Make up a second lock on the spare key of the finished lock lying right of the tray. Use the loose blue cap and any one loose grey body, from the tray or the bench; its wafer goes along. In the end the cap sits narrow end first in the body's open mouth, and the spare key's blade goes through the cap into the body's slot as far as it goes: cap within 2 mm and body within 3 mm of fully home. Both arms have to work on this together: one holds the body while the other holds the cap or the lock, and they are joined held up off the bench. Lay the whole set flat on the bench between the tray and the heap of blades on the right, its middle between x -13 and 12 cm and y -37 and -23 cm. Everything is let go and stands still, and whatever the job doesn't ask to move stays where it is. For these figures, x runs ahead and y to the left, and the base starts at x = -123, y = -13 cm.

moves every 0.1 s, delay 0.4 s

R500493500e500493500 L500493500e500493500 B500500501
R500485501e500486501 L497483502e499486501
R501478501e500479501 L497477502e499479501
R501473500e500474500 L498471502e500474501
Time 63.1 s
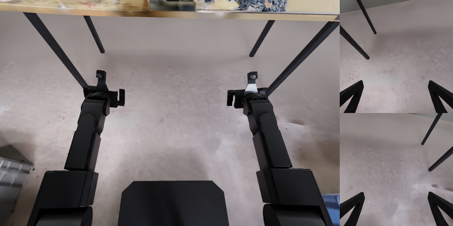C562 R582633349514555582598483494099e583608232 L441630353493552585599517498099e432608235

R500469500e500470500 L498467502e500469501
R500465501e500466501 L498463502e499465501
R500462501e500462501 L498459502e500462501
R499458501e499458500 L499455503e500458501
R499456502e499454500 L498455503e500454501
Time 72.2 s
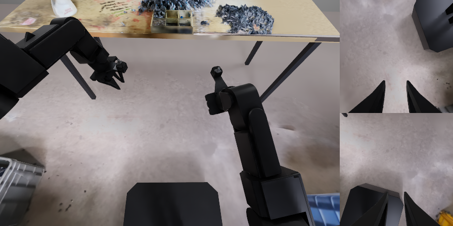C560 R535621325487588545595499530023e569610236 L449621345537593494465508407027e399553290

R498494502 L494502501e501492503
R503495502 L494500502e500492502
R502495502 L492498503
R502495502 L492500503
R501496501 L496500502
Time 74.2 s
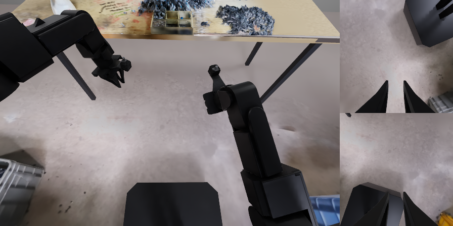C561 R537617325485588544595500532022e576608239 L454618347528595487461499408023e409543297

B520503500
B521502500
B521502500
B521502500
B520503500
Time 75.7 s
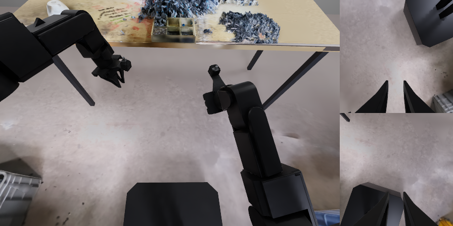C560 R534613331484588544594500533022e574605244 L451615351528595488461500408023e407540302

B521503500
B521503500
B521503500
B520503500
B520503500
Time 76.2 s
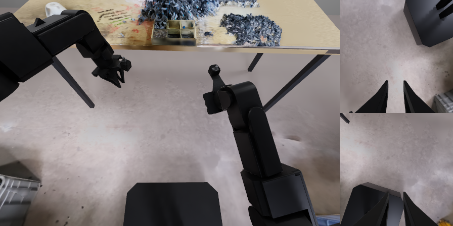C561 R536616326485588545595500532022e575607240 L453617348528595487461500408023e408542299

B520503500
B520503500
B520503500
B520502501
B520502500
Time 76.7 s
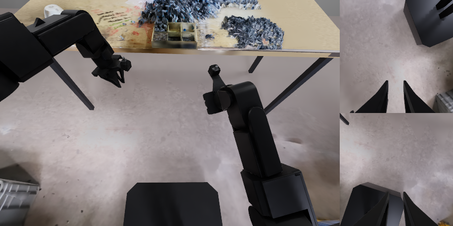C561 R536617324485588544594500533022e575608237 L453618345528595488461500408023e408543295

B520502500
B520503500
B520503500
B520503500
B520503500
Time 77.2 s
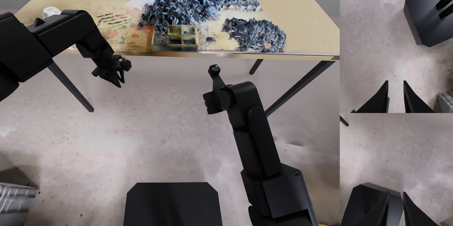C561 R535616326485588545595500531022e573608239 L453618348528595487460500408023e407543299

B521503500
B521503500
B521503500
B520503500
B520502500
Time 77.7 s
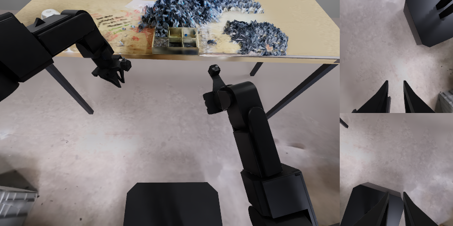C560 R537614325486588545595500530022e573605238 L454615348528595487459500409023e408540300

B520502500
B520502500
B520503500
B520503500
B520503500
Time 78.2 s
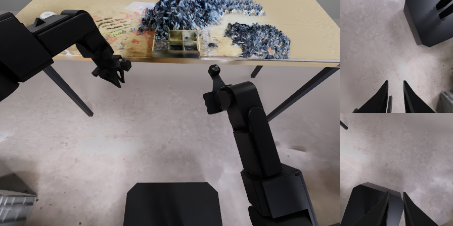C561 R537614324485588545595500532022e575605237 L454615345528595487461500408023e409540296

B520503500
B520503500
B520503500
B520503500
B520502500
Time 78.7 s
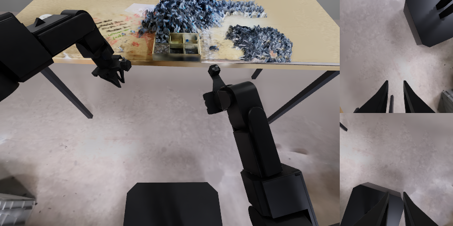C561 R537613322485588545595500531022e575604235 L455614344528595487460500408023e409539295

B521502500
B521502500
B521503500
B520503500
B520503500
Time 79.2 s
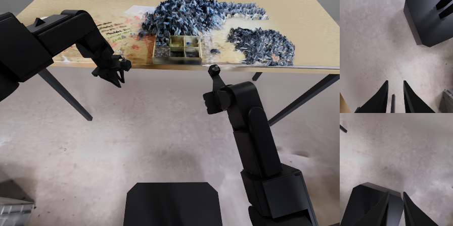C561 R534618326485588545595500531022e571609239 L451619348528595487460500408023e405544299

B520503500
B520503500
B520503500
B520503500
B520503500
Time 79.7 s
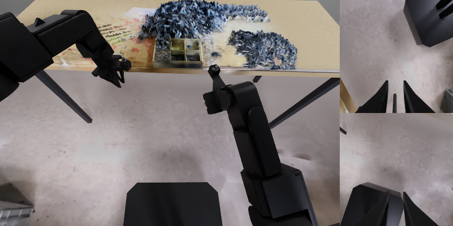C560 R537616326485588545595500532022e575607239 L454617347528595487460500408023e409542298

B520502500
B520502500
B520502500
B520503500
B521503500
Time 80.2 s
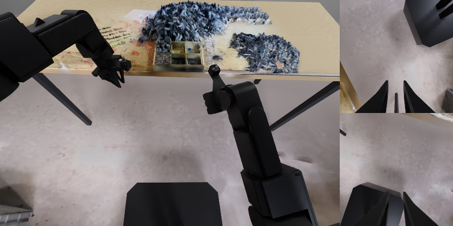C561 R534613328485588545595500531022e572604241 L451614350528595487460500408023e406539301

B521503500
B521503500
B520503500
B520503500
B520503500
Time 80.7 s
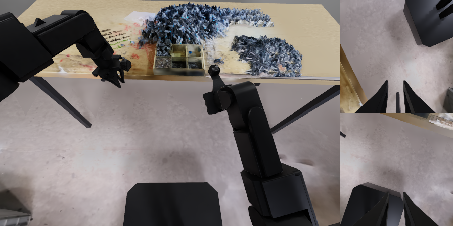C561 R534616326485588545595500532022e572608239 L451617348528595487460500408023e406542299

B520503500
B520502500
B520502500
B520502500
B520503500
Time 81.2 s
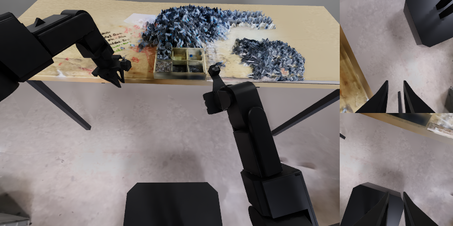C561 R537615324485588545595500531022e575607237 L454617347528595487460500408023e409542298

B520503500
B520503500
B520503500
B520503500
B521503500
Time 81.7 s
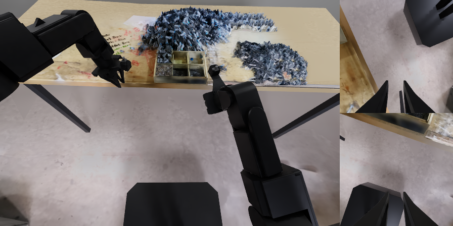C561 R537618324485588545595500532022e575609237 L454619346528595487461500408023e409544296

B521503500
B521503500
B520502500
B520502500
B520502500
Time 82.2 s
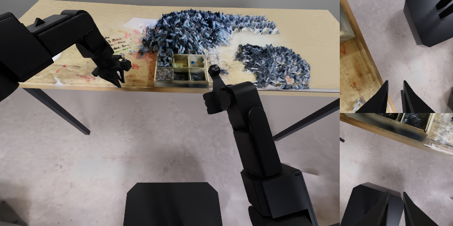C561 R538614326485588545595500532022e576606239 L455616348528595487460500408023e410541299

B520503500
B520503500
B520503500
B520503500
B520503500
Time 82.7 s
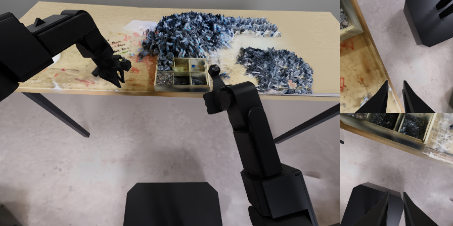C561 R537615323485588545595500532022e575606236 L454616345528595487460500408023e409541296

B520503500
B520503500
B520503500
B520502500
B521502500
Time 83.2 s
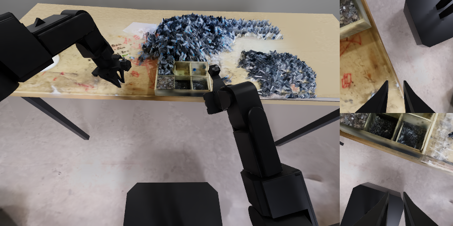C561 R534616326485588545595500532022e572608239 L451618347528595487461500408023e406543298

B521502500
B521503500
B520503500
B520503500
B520503500
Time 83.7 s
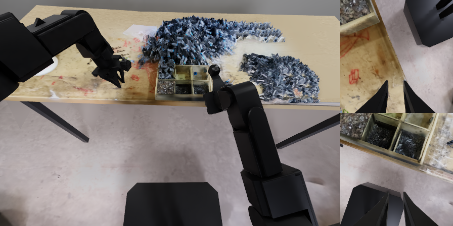C561 R539614324486588545595500530022e576605237 L456615347528595487459500409023e410540298

B520503500
B520503500
B520503500
B520503500
B520502500
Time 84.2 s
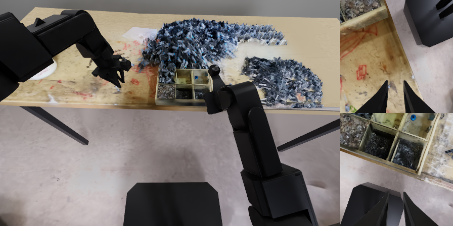C560 R535616324485588545595500532022e573608237 L452618346528595487460500408023e407543297

B520502500
B520502500
B520503500
B521503500
B521503500
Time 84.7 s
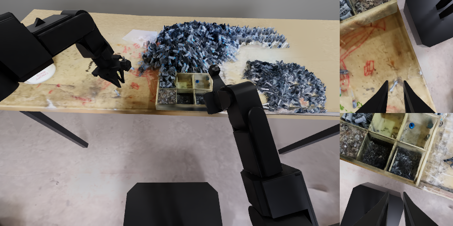C560 R538615330485588545595500532022e576606243 L455616352528595487461500408023e410541303

B521503500
B520503500
B520503500
B520503500
B520502500
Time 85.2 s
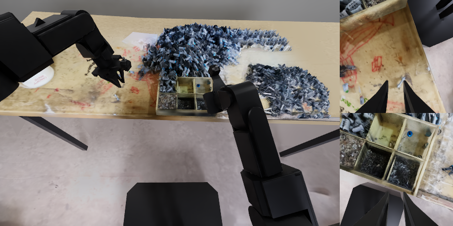C561 R535617327485588544595500533022e574608240 L452618348528595488461500408023e407543298

B520502500
B520502500
B520503500
B520503500
B520503500
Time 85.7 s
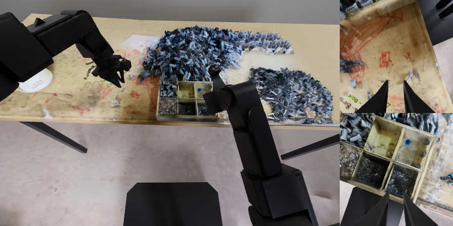C561 R538615325485588545595500532022e576607238 L455617346528595487460500408023e410541297

B520503500
B520503500
B520503500
B521503500
B521503500
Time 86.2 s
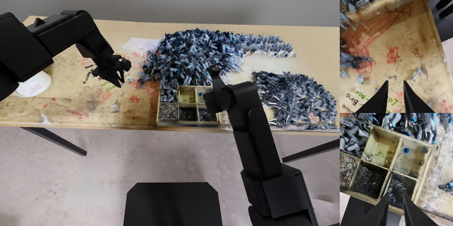C560 R535615327485588545595500532022e573606240 L452616348528595487461500408023e407541299

B521502500
B520502500
B520502500
B520503500
B520503500
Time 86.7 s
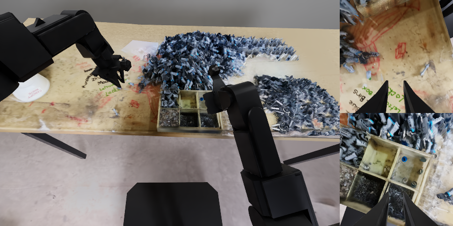C560 R537614326485588545595500532022e575605239 L454615348528595487460500408023e409540299

B520503500
B520503500
B520503500
B520503500
B520503500
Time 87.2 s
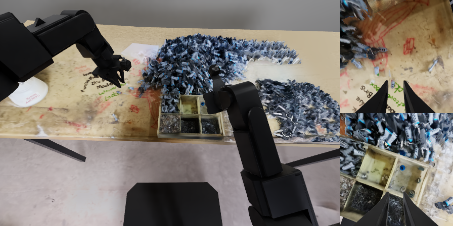C561 R534617324485588545595500531022e572608238 L451618346528595487460500408023e406543298

B520503500
B520502500
B520502500
B521502500
B521503500
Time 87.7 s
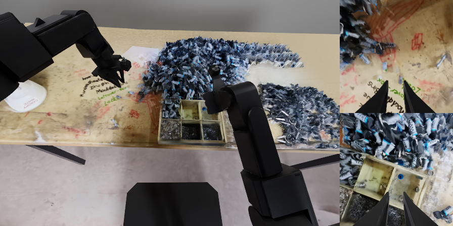C561 R539612324485588545595500532022e577603237 L456613346528595487460500408023e410538297

B521503500
B520503500
B520503500
B520503500
B520503500
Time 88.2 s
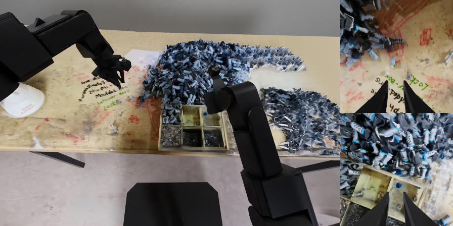C561 R536615325485588545595500532022e574607238 L453617347528595487460500408023e408542298

B520503500
B520503500
B520502500
B520502500
B520502500
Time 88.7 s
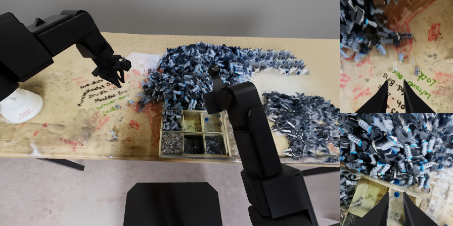C561 R533616326485588545595500531022e570608239 L450618348528595487460500409023e404543299

B520503500
B520503500
B521503500
B516502500
B511502500
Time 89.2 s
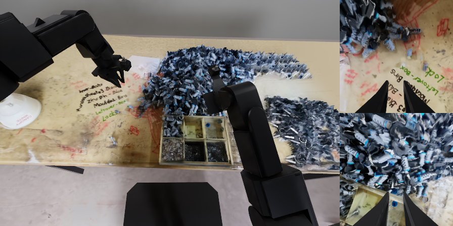C561 R537614327485588544595500533022e576605240 L454615347528595488461500408023e409540298

B506501500
hold
hold
hold
R503507488 L503509489499499498500
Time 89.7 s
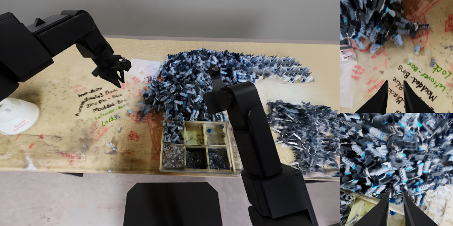C561 R535617327485588545595500531022e573609240 L452619350528595487460500408023e407544301

R506515475 L506518478498499496500
R508516473 L505518477497501496500
R509516473 L506518476497502497500e491503493
R507511478e515497477 L508513481500501497500e492498494
R508512476e516496476 L502512480500502499500
R505510481 L502507486
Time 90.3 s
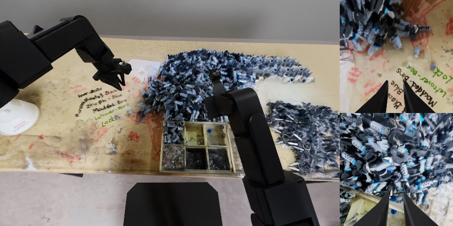C561 R536620323485588545595501531022e574609235 L453622345531594486462499408023e405547298

R501506485 L505509485498502498500
R500504487 L507507487498501497500e498499499
R502507484498500500500 L505507488e497497499
R502507486 L500507488499502500500
R502504490e510496492 L502503492
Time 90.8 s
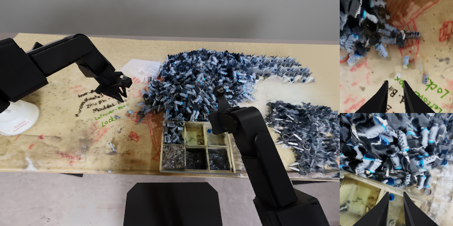C561 R539626314486588545595499530022e579608224 L455629338535593485461500408023e401549295

R503504489e512495492 L503503492
R502504489 L503505491500501498500
R500504488 L503506489
R499504489 L502505490e499497500
R499503492 L503503493e501495502
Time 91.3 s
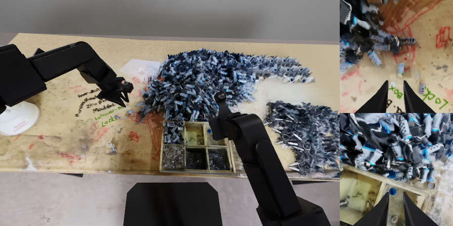C561 R540628310486588545596500530022e581608220 L456631334537591484461500408023e401549294

R499501495 L500500496
R499500496 L501495503
R499500496 L502495503
R499500496 L501496501
R499500496 L501497501
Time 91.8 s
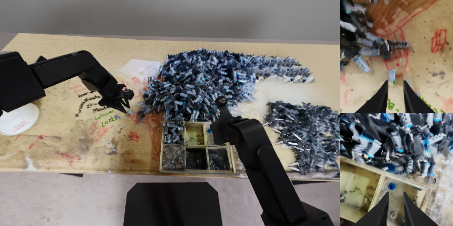C561 R541630308486588545595499530022e583607218 L457635330538591482461498408023e400550293

R500500498 L501497501
L501498501
hold
hold
hold
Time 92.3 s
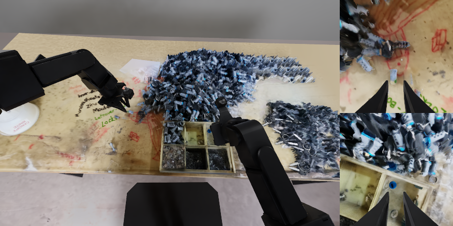C561 R541630307486589544595500530022e583607217 L457634331538591483461499408023e400549294

R499503500 L500501500
R498506500 L500503501
R498510499 L500504501
R498512499 L501505501
R498515500 L500506501
R497515500 L499508501
R498511500 L500507500
R499510501e501499503 L502507500
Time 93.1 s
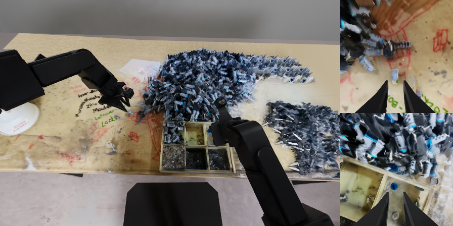C561 R540630307485587546595500531022e583607217 L457634331539591484460500408023e400549294

R498510502e501500504 L504507500
R498510501 L503507500
R501510503 L502507499
R500510504 L502508499
R500510503 L502508500e507500505
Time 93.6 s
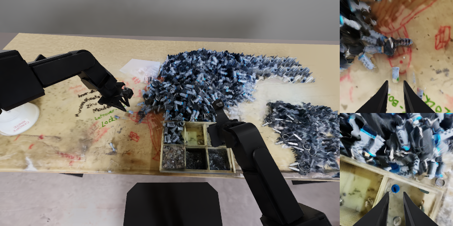C561 R539634307485588545595501531022e583607217 L456635332539591484461501408023e400549294

R500506502 L503506499e507499505
R500504502 L502504499
R500503502 L503500503
R500503502 L502501502
R500503503 L502502501
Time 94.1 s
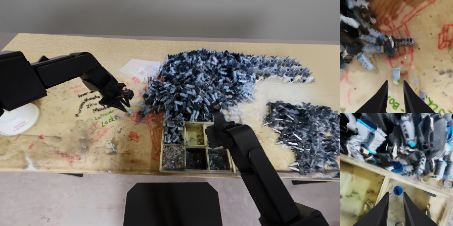C561 R538637307484588544595501531022e583607217 L456637332539591484461500408023e401549294

R501502503 L502501501
R500499503
R500498503
R499498502
hold
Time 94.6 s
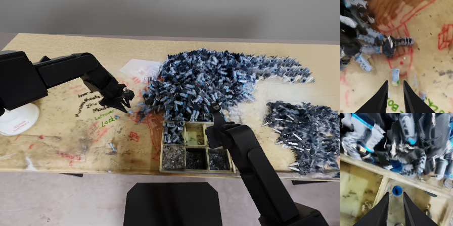C561 R539639307485589544595501531022e583607217 L457638332538591483461500408023e402549295

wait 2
R499500501 L500501500
R499500502 L500503500
R499501503 L500504500
R499501503 L500505499
R499503502 L499506498
R499504500 L499506498
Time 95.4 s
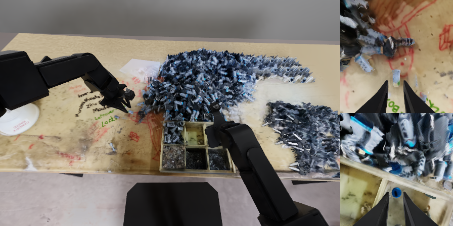C561 R539638308486589544595500531022e583607218 L457638332539591483461500408023e402549295

R499505499 L499505498
R499505499 L499505498
R500505499 L499505497
R500505498 L499504496
R500504498 L499504496
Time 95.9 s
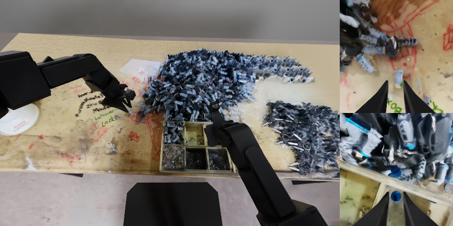C561 R538639309486588544595500530022e582607219 L457639333539591484461500408023e403550296

R500504498 L500504496
R500505498 L499504496
R500504498 L500503496
R500504498 L500502498
R500505498
R500505498
R500504498
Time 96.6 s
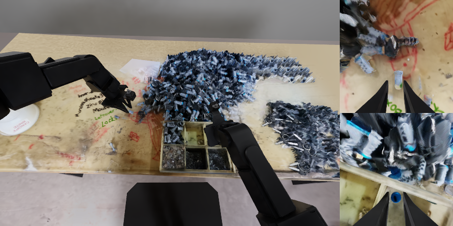C561 R538639309486588545595500530022e582607219 L457640332539591484461500408023e403550296

R500505498
R500505498
R500505498
R500504498
R500505498
R500505497
R500506497
R500507496
R501508496
R501509495
R501510494
R501510494
R501509494
R501509495
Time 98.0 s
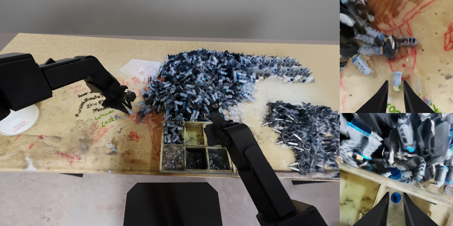C561 R538639310485588546595500530022e582607219 L457640332539591484461500408023e403550296

R501509495
R501509495
R501509495
R501509495
R501509494
R501509494
R501509495
R501509495
R501509495
R501509494
R502510494
R501510494
R502511493
R502512492497500499500
R502513491497500499500
R502514491497500499500
R502513490496500499500
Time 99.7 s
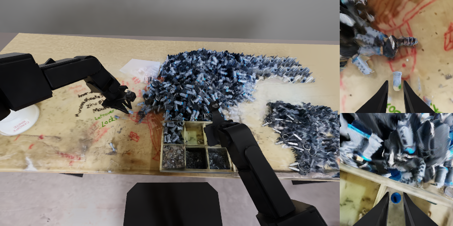C561 R538639310485587547595500530022e582607219 L457640332539591484461500408023e403550296

R503513489496500499500
R502513490496500499500
R502513490496500499500
R502513490496500499500
R502513490496500499500
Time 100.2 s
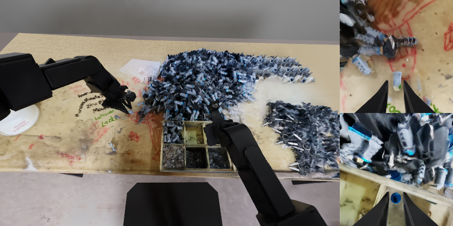C561 R538639311485586548595500531022e582607219 L457640332539591484461500408023e403550296

R502513490496500499500
R503513490496500499500
R502513490496500499500
R502513490496500499500
R502513490496500499500
R503513490496500499500
R502513490496500499500
R503513490496500499495 L500499500499500500495
R502513490496500499495 L500499500499500500495
R503513490496500499490 L500499501500500500490
R504513490496500499492 L499499500500500500491
R505513490496500499493 L499499500500500500493
R505513490496500499495 L499499500500500500495
R505513490496501499495 L499499500500500500495
R505513490496501499505 L499499500500500500495
R505513490496500499500 L499499500500500500505
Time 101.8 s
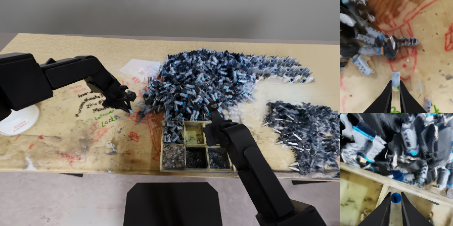C561 R537639310484586548595500531015e582607219 L458640332539591483461500408011e404551296

R505513490496500499500
R505513490496501499500
R506513490496501499500
R505513490496500499500
R505513490496500499500
